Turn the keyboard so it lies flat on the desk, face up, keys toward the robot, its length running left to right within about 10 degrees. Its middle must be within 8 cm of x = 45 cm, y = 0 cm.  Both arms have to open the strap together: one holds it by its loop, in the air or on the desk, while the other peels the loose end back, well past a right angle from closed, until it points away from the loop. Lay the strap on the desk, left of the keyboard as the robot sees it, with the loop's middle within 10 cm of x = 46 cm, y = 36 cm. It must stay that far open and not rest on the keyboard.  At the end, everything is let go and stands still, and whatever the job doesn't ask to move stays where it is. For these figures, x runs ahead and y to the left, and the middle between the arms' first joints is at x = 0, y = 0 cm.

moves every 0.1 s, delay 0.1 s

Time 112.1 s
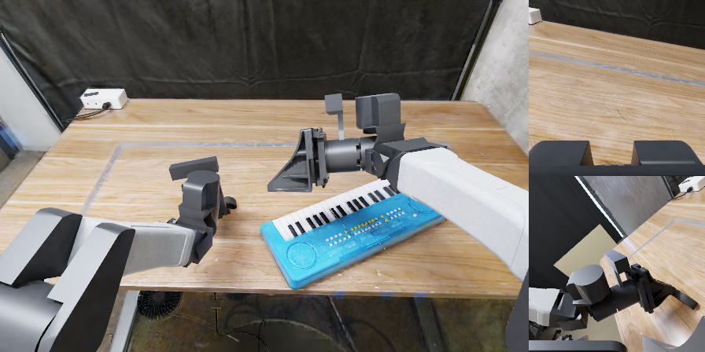C546 R504599345404523515526559576060 L471639373492539592598488513007

L505446484486506491494
L507462475480507488494
L508481467474508488494
L509496460469509488494
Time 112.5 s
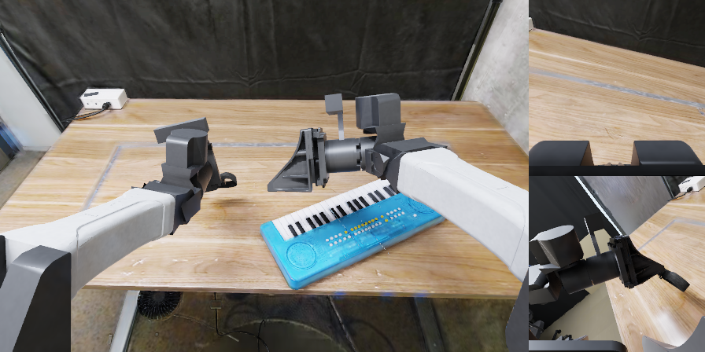C546 R504599345404523515526559576060 L472619374500544590598480509007

L510500457468510488494
L511496457468510487494
L511493458469510487494
L512494459469509486494
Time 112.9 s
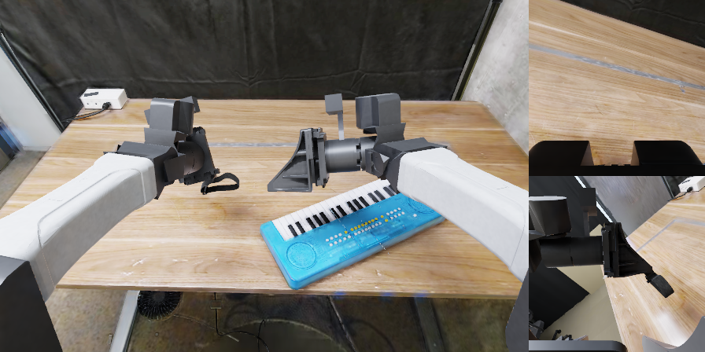C546 R504599345404523515526559576060 L473613368514562577596471506007

L512500457468509487494
L513503455467510487494
L513501455466510487494
L512496455467510487494
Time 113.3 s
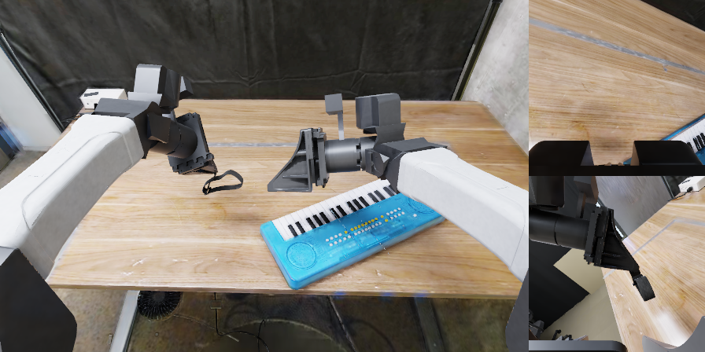C546 R504599345404523515526559576060 L476607363529574560592461505007

L512492456468510487494
L509497460475507490494
L507502466481505494494
L504506472486503497494
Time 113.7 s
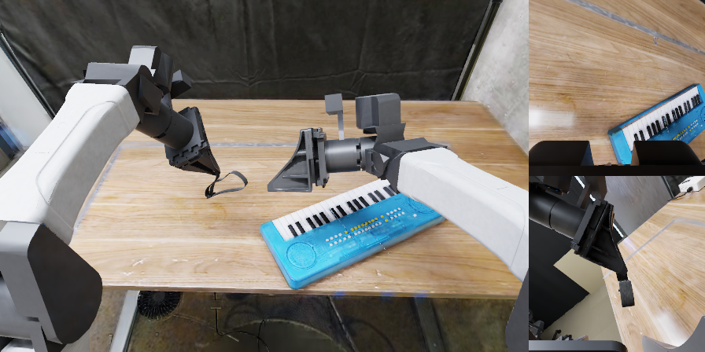C546 R504599345404523515526559576060 L479603357541581541587452508007

L503505481491502499494
L502503489495501499494
L502502492496501499494
L502502493496500500494
